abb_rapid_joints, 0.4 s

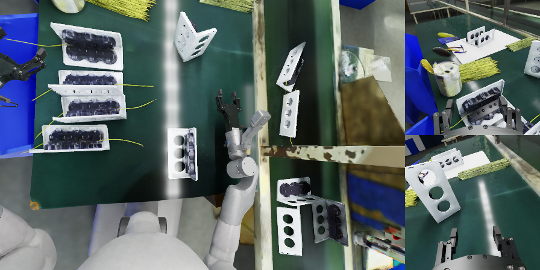R joints -12 6 5 -110 20 23 10, 512 -213 88, 95 21 -22, 16 -96 -24, 54. L joints 3 13 -30 -126 0 49 -48, 466 312 229, 93 -26 -25, -28 -96 -3, 70. Camera 297 37 701, 9 -28 -96, 13 -95 29
T_ROB_R: MoveAbsJ [-12.1,5.9,4.9,-109.5,19.6,23.1,10.3], vmax, fine, tool0;
T_ROB_R: g_MoveTo 54.4;
T_ROB_L: MoveAbsJ [2.6,12.5,-30.1,-126.2,-0.1,49.0,-48.1], vmax, fine, tool0;
T_ROB_L: g_MoveTo 70.4;

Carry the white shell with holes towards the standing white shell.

T_ROB_R: MoveAbsJ [-28.0,4.0,14.0,-121.8,45.6,30.1,17.3], vmax, fine, tool0;
T_ROB_R: g_MoveTo 54.0;
